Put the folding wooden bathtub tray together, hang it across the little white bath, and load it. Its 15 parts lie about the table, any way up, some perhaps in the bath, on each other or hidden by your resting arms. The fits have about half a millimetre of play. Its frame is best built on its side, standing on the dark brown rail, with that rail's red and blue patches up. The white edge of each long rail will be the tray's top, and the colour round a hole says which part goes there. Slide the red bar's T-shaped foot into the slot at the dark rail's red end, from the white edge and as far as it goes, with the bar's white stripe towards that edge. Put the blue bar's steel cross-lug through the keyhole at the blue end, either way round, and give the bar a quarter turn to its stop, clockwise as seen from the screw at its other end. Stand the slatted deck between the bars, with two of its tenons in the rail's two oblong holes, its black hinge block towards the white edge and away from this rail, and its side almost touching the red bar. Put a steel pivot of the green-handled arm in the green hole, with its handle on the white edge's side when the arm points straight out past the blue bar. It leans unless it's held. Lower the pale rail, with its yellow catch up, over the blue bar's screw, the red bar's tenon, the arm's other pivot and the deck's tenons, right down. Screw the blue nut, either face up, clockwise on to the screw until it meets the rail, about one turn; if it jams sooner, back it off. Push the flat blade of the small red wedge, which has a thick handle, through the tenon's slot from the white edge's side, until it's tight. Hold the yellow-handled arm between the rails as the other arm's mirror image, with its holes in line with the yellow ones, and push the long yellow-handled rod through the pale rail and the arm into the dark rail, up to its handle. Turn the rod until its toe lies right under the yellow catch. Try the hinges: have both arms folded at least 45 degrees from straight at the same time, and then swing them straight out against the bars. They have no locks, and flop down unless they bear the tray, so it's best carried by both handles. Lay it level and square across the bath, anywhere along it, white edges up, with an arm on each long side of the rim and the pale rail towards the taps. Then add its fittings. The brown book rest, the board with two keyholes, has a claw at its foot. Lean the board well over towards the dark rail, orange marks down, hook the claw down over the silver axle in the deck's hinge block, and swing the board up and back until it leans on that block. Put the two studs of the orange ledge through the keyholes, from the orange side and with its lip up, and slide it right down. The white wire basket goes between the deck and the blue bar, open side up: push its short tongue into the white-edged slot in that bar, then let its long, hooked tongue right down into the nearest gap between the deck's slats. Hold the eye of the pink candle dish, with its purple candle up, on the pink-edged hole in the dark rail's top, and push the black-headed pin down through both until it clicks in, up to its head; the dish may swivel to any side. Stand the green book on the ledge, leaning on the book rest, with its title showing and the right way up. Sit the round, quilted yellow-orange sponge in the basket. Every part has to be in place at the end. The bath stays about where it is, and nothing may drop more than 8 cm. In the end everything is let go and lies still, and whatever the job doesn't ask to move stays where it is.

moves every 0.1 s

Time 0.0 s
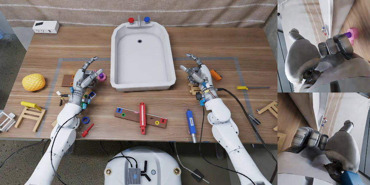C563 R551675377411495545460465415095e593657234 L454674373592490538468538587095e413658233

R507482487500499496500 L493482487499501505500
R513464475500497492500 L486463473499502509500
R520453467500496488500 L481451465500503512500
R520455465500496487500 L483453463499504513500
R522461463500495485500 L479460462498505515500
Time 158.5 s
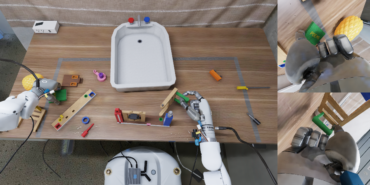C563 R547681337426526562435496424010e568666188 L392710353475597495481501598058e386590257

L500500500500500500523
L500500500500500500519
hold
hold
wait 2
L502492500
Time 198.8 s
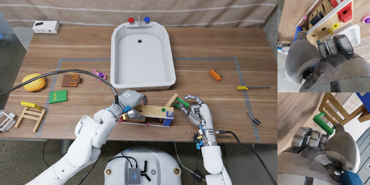C563 R549688334424523560437496422025e570666189 L503680320520598498510500599045e408655231

hold
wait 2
R507493494 L500501500500500500522
R515485489 L500501500500500500522
R516478483501496499500 L497488500500500500519
R511476480501491499500 L496472500501500500505
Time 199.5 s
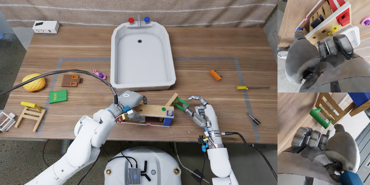C563 R551683331422522558440495420025e573664185 L502680319519598496510502599061e408655231

R502482482501488498508 L487463503503502500500
R497489484501488497508 L479465503503503501500
R495494488500490498500 L477473504503502501500
R496498490500491499505 L473480503503503501500
R495501490501490499505 L467488501502505502500
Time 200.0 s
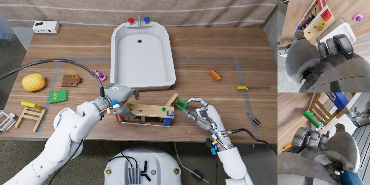C563 R548677322411523540458497409034e582661184 L492668319518598496516501599062e399648231

R495503491501490498500 L461491502502504503500
R498502496501493499500 L471493504502502503500
R497504495501493499505 L471498503502503503496
R495509493500491499505 L468502500502505502500
R494511491500490499500 L460505502502504503500
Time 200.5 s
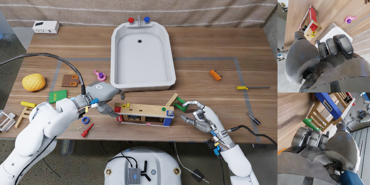C563 R545680318406524526473498404039e587660188 L476667320513599497524500597061e390640224

R496508495501493499500 L471504502501502502500
R496511495501493499500 L473507501501502502500
R494515493501491499500 L472511500501504502500
R493519492500490499500 L465515500501504502500
R496513496500493499500 L475511500501503501500
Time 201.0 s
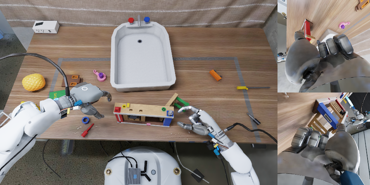C563 R542687314404526512488499401039e590661195 L461673321509600498529499596061e386635218

R499505500500497500500 L476514500501503502500
L475517500501504502500
L470522500500503502500
L478515500
L480517500501502501500
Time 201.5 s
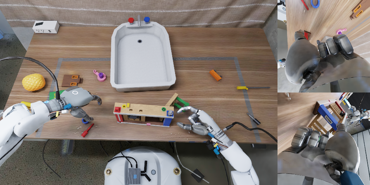C563 R542688314404525510489499401039e590661197 L449681321506600498534500594060e384632216

L478521500501504502500
L474525499500504502500
L482518500
L486514501501502501500
L489513501
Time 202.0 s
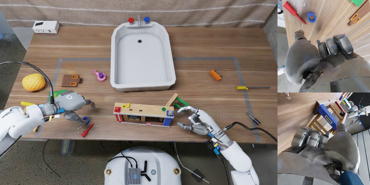C563 R542688314404525510489499401039e590661197 L439692321503600499539500592060e384632216

L489512501501502501500
L492509501
L494506501
L496505501500502500500
L497504501
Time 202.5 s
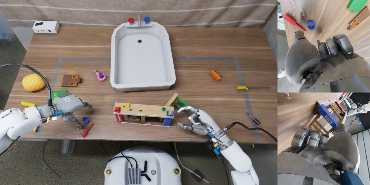C563 R542688314404525510489499401039e590661197 L435697321502600498540501591060e384632217

L497503502
L497503502
L497503501
L499501501501501500500
hold
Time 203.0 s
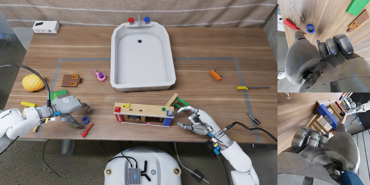C563 R542688314404525510489499401039e590661197 L433699321501600498541501591060e384632218

L503498501
L502498502
L502498502
L503497501
L503497501
L503497501
L503498501
L503497501
L503497501
L503498501
L503498501
L503497501
L503497501
L503497501
L503498501
L503498501
L503498501
L503498501
L503498501
L502498500
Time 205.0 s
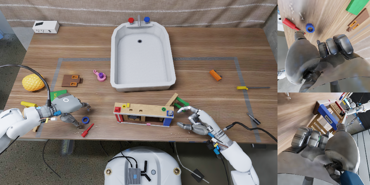C563 R542688314404525510489499401039e590661197 L433699321501600499541500591060e384632218

hold
hold
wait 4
R492502501 L500511499
R485504502 L501519499501499500500
R484503502499500500500 L501521497
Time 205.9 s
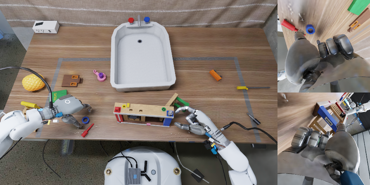C563 R539689314404526510490499401039e589661198 L434702321501600501541499591060e385634218

R487501502 L501517498
R490500502 L499515499
R491502501 L499512500
R493500501 L500508500
R494500501 L500506501
